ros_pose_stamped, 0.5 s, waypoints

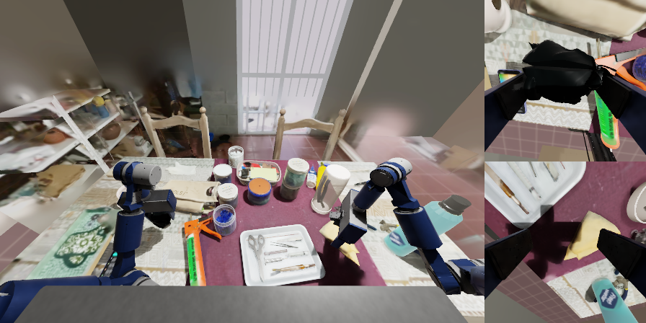R 402 -364 132, 0 0 -100, 87 -50 0, 86. L 466 324 142, 17 5 -98, 11 -99 -4, 77. Base. Camera 115 1 719, 78 0 -63, 0 -100 1
right_pose: {position: {x: 0.4024, y: -0.3642, z: 0.1321}, orientation: {x: 0.866, y: 0.499, z: 0.001, w: 0.001}}
right_gripper: {position: 0.0860}
left_pose: {position: {x: 0.4659, y: 0.3241, z: 0.1422}, orientation: {x: -0.995, y: -0.053, z: -0.086, w: 0.022}}
left_gripper: {position: 0.0772}
base: {forward: 0.0000, left: 0.0000, turn_left: 0.000}

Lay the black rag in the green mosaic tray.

right_pose: {position: {x: 0.4022, y: -0.3642, z: 0.1321}, orientation: {x: 0.866, y: 0.500, z: 0.001, w: 0.000}}
left_pose: {position: {x: 0.4645, y: 0.5096, z: 0.1092}, orientation: {x: -0.996, y: -0.034, z: -0.013, w: 0.084}}
left_gripper: {position: 0.0745}
base: {forward: 0.0000, left: 0.0001, turn_left: 0.000}
